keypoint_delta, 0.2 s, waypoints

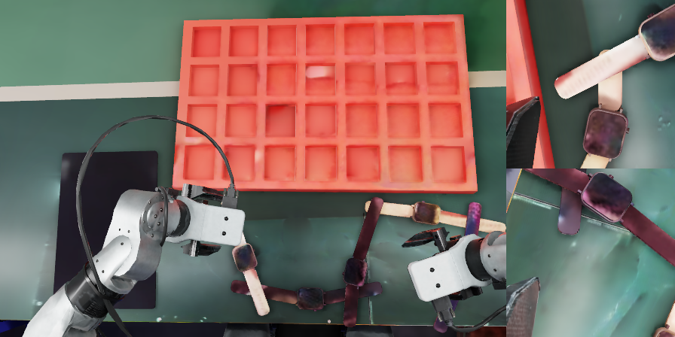R 170 724 25, -51 86 -6, -30 -11 95, 62. L -122 735 94, 38 92 4, -16 11 -98, 65. Camera 845, -9 97 24, 100 9 0

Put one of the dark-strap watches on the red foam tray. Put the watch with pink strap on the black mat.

R479506507526503491504507471 L515499496469508500495507484
